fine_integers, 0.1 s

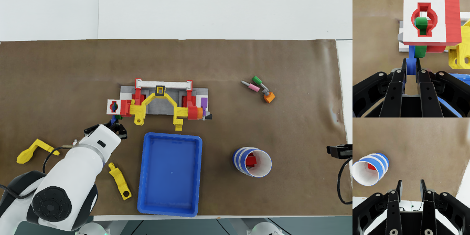R 430 -455 307, -1 0 -100, 9 -100 0, 36. L 517 217 206, 51 -3 -86, -3 -100 1, 16. Camera 459 2 858, 12 0 -99, -1 -100 0
42972,-45462,30741,-31366,-1383,95,3576,51745,21737,20621,30120,-418,8186,1551

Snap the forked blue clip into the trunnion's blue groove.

42972,-45476,30761,-31369,-1383,100,3603,51745,21736,20621,30119,-414,8186,2874
